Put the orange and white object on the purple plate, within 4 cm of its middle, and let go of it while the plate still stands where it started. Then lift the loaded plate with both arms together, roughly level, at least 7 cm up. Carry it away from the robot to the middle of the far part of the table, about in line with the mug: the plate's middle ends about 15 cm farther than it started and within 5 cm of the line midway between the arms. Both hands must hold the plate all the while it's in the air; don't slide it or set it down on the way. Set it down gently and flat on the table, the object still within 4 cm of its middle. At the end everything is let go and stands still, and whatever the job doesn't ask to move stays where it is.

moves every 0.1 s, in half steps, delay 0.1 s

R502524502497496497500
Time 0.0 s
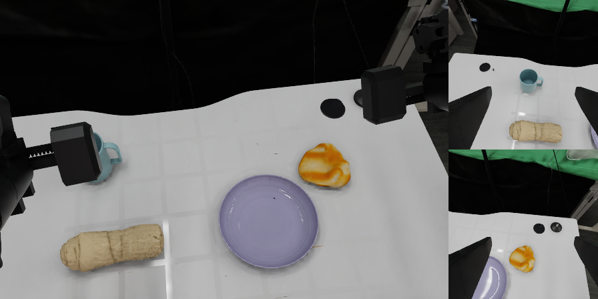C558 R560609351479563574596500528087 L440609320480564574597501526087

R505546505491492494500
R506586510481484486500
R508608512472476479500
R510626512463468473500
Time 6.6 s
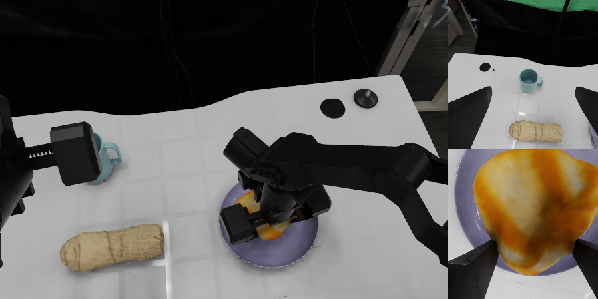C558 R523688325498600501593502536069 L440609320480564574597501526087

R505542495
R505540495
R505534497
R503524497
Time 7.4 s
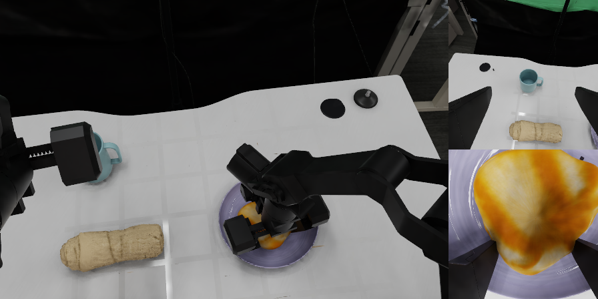C558 R525697323497600501593502536069 L440609320480564574597501526087

R500502500500500500518 L512516501
R500502500500498500518 L527532500498500498500
R500500500500500500511 L548560498495498493487
L562578497494498490487
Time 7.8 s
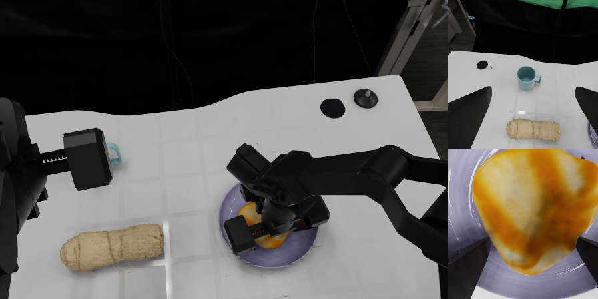C558 R525698324497600501593502537087 L443614320480565574597501525081

R500480500 L574594498492496488488
R502458498 L580596499493496486491
R502438500503500505500 L582600498491496484486
R502428500505500507500 L580602497489496483494
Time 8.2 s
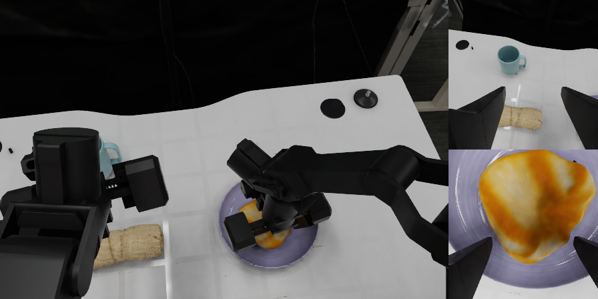C558 R525692323497600501593502537085 L459632319484570570596494528057

R514442511512502513495 L582602498490496481486
R525462518517502516495 L582600498490496481494
R544488532527504526488 L582600498489494483485
R556500543535506536488 L582600498489496483494
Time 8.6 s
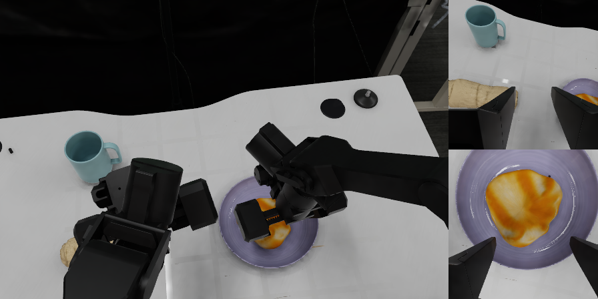C558 R528683326490599508593506536078 L473649319489575565594486531037

R569510550540506542488 L582600498491496484500
R572508553542506542488 L580602501491496484505
R562506542532504532488 L573596504492498488500
R548504531520502521488 L564592506492498490500
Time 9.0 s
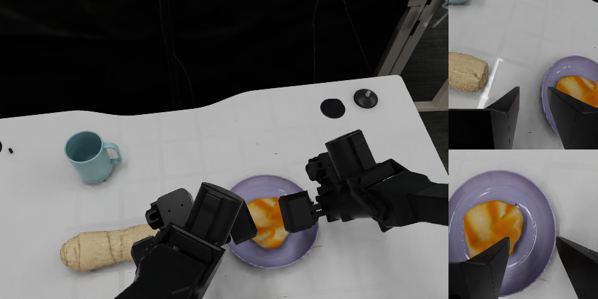C558 R540684335466588534591522535049 L489669318495580560591479535029

R521500517510500510488 L550570507495498493500
R507500506503500503488 L533550507499498494500
L515524505
R500502500500500500493 L504510501
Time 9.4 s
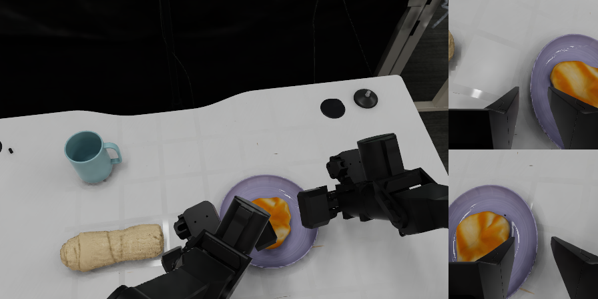C558 R546684339458580542589528537037 L499684319499582557589475538029

hold
hold
hold
hold
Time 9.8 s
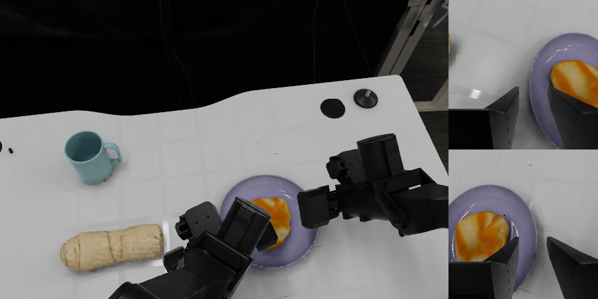C558 R546684339458580542589527537029 L500685320499582558589475537029

R495518503 L505514507
R492536508 L511526515
R490544510 L511534517
R490542510 L507534516
R492534508 L501528513
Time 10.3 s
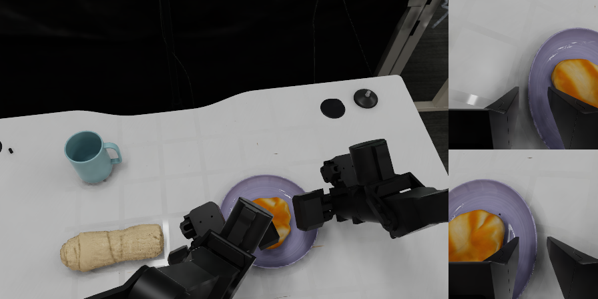C558 R545690340458580542589527537029 L501689322499582557589475537029

R492526508 L502522511
R497514505 L501512504
R499504504
R500500500500500500492 L500500500500500500492
